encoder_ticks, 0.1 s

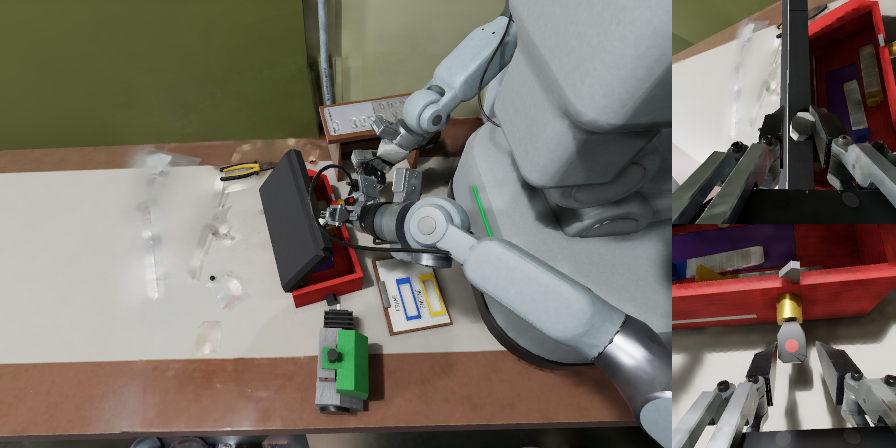R joints -91 58 6 100 33 -22 14, 293 -188 63, 56 17 -81, 20 -98 -6, 35. L joints 67 -55 14 -113 30 25 21, 377 -24 236, 58 -55 -60, -79 -18 -59, 22. Camera 379 439 911, -3 -54 -84, -100 8 -1
1016,2713,2117,3187,2425,1800,2211,35,2809,1425,2204,757,2393,2332,2290,22

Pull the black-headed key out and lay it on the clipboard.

1016,2727,2099,3196,2390,1794,2256,31,2815,1357,2093,770,2239,2398,2313,21
